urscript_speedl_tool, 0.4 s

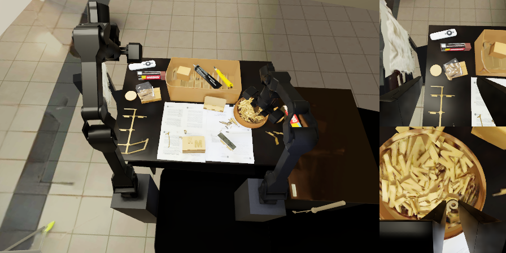R 313 869 518, 0 100 4, 65 3 -76, 12. L -243 601 583, 0 84 55, 100 0 -1, 67. Camera 934, 1 89 46, 100 -1 0

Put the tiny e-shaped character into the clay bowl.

speedl(in_tool([-0.005, -0.005, 0.007, 0.00, 0.00, -0.01]), a=5) # right
rq_move(228) # right
speedl(in_tool([0.000, 0.000, 0.000, 0.00, 0.00, 0.00]), a=5) # left
rq_move(57) # left
